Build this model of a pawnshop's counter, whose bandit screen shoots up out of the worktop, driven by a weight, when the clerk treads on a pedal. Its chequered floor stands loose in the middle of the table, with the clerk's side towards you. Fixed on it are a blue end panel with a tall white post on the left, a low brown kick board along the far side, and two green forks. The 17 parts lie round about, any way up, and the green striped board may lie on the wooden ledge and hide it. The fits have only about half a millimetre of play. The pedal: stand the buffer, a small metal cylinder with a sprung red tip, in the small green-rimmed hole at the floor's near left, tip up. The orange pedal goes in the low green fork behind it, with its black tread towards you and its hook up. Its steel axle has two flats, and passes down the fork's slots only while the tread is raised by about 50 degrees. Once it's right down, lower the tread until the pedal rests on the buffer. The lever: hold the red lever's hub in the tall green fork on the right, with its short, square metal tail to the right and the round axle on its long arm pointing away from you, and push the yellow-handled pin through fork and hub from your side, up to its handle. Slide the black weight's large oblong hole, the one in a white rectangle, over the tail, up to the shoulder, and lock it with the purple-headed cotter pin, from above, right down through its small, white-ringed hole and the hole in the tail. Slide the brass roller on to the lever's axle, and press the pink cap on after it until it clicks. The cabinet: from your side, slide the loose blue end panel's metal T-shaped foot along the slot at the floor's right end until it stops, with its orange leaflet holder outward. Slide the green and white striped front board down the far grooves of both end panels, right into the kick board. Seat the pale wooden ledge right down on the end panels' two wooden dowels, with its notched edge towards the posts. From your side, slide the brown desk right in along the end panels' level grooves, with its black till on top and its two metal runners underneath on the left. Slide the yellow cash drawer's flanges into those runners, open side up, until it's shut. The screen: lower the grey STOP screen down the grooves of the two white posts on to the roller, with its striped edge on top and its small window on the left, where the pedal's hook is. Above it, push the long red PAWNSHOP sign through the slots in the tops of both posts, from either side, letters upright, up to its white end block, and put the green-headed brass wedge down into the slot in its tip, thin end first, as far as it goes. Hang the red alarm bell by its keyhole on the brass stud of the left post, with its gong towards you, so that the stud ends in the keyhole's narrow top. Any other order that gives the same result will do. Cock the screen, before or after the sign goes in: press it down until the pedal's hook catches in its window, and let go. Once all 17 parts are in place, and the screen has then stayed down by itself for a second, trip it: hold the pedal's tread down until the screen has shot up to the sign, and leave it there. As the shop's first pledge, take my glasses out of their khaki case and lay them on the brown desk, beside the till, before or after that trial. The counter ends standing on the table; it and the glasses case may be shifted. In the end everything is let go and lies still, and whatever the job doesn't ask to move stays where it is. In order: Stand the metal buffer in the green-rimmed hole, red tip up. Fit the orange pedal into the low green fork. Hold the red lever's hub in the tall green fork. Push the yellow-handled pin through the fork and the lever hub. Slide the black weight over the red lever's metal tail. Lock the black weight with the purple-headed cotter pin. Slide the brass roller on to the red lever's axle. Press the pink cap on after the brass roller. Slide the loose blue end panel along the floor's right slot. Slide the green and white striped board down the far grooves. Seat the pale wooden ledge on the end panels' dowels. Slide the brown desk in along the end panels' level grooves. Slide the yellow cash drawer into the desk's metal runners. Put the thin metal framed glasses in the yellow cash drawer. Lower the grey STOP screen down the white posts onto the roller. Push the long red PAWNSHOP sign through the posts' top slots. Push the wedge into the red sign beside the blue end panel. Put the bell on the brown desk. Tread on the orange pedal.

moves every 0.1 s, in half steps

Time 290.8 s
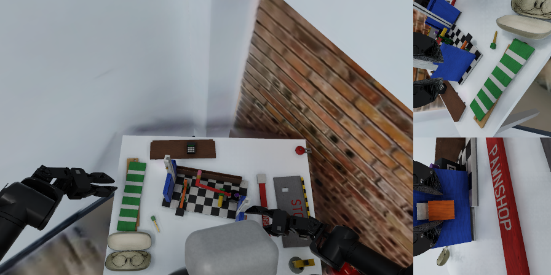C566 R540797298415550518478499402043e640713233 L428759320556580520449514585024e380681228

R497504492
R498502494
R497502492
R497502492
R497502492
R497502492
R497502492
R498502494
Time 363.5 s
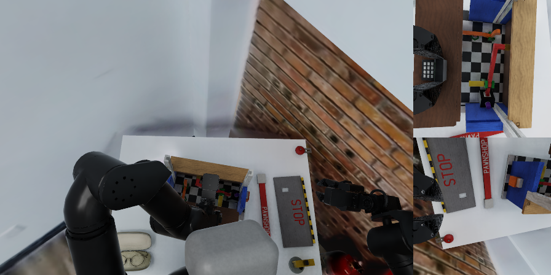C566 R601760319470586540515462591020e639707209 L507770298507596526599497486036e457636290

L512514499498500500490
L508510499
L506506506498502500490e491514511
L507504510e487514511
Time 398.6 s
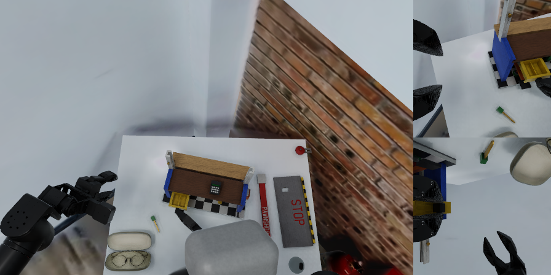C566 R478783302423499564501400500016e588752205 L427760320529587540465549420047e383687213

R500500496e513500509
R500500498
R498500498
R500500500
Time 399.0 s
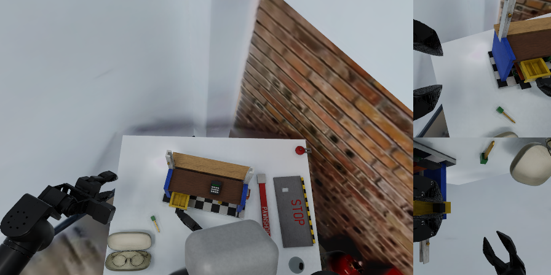C566 R478783302423499564501400500016e589752207 L427760320529587540465549420047e383687213

hold
R500500502
R500500506
R501498508
R503498508
R500498504e509502511
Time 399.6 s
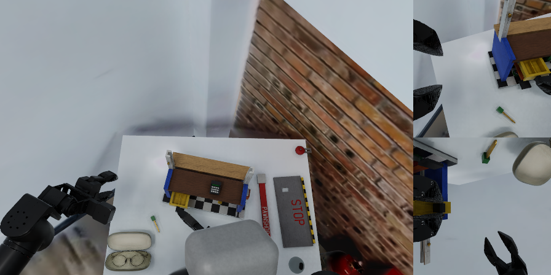C566 R479783304423499564501400500016e590753208 L427760320529587540465549420047e383687213

Re509500509
hold
hold
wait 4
R501500508
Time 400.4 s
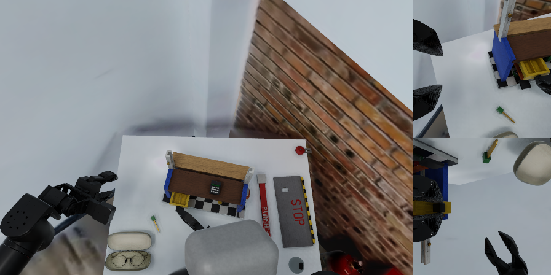C566 R479783304423499564501400500016e590753209 L427760320529587540465549420047e383687213

R503500516
R506500526
R506498530
R506498532
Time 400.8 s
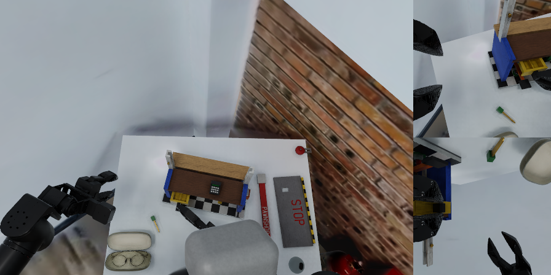C566 R479783308422499563501400500016e591754212 L427760320529587540465549420047e383687213

R506498528
R504498522
R503498520
R503498520
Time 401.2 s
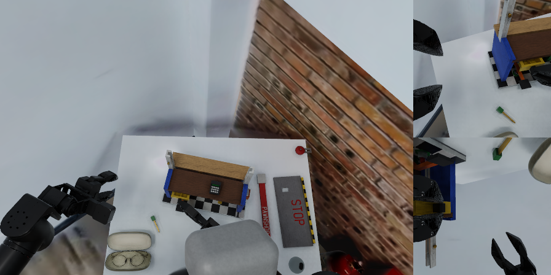C566 R480783311423499563501400500016e590754214 L427760320529587540465549420047e383687213

R503498520
R503498516e507502516
R503498514e507500516
R503498512
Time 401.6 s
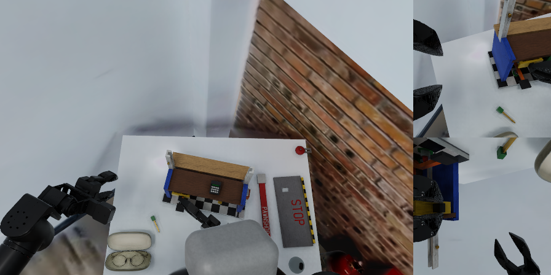C566 R480783313423499563501400500016e591754217 L427760320529587540465549420047e383687213

R503498510
R500498506
R500498504
R500498504
R500498504
R500498504
R500498504
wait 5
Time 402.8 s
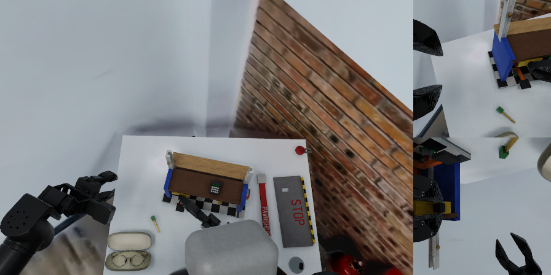C566 R481783314423499563501400500016e591755217 L427760320529587540465549420047e383687213

R500498500500500500514
R500498500500500500512
R500500500500500500511
R502506498
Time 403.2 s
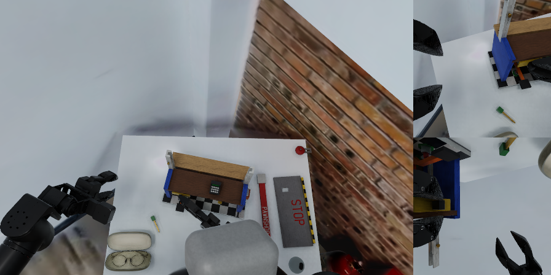C566 R480782315423498564502400500027e591755217 L427760320529587540465549420047e383687213

R504506498
R504508498
R504508498
R504508498
R504508496
R504508496
R502508496
R502508496
R502508496
R502508496
R502506496
R502506498
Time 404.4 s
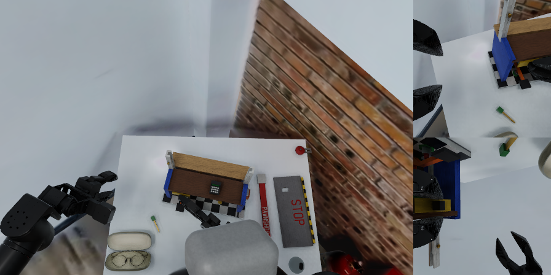C566 R480783315423499564502400500028e591755217 L427760320529587540465549420047e383687213

R502504498
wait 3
R511502491
R521502482
R540494477496502498500 L503508488492496503480
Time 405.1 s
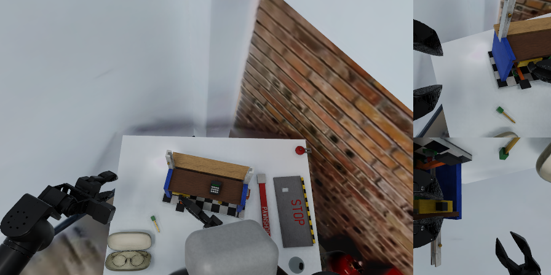C566 R483783312423500564501400501028e594753215 L427760320529587540465548419045e382687213

R554484474494502496500 L504514476484494505480
R563470483491504493500 L512518467480494505485
R564464493489506491500 L509518465478492506494
R556460498489506493500 L510518467480492505500
